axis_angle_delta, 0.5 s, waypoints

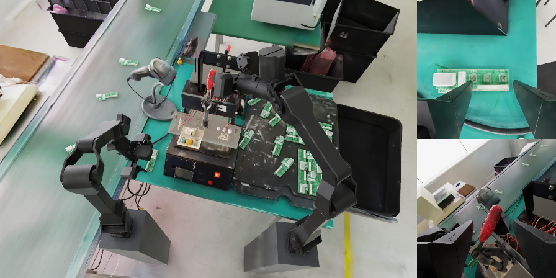R 381 6 394, 54 75 -38, 62 -66 -42, 50. L 245 273 19, -6 -40 -91, -99 12 1, 52. Camera -142 12 942, 50 2 -87, 8 -100 2

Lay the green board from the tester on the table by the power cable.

right position: 0.0 0.0 0.0; gripper: 4.9
left position: 0.3 1.5 4.3; rotation: 0.04 -0.97 -0.26 0.4; gripper: 5.2
